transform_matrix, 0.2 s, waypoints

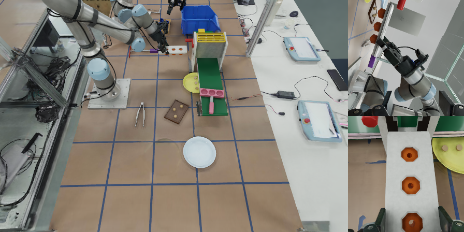R 392 -122 156, 50 -2 -86, -2 -100 1, 69. L 408 186 257, -20 -98 10, 35 2 94, 65. Camera 427 -1124 998, 0 50 -87, 100 -1 -1
right matrix: 0.865 -0.021 0.502 0.392 -0.015 -1.000 -0.016 -0.122 0.502 0.006 -0.865 0.156; gripper: 0.069
left matrix: 0.916 0.352 -0.195 0.408 -0.217 0.023 -0.976 0.186 -0.339 0.936 0.097 0.257; gripper: 0.065

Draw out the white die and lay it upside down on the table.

right matrix: 0.866 -0.021 0.499 0.376 -0.015 -1.000 -0.015 -0.121 0.499 0.006 -0.866 0.165; gripper: 0.028
left gripper: 0.066
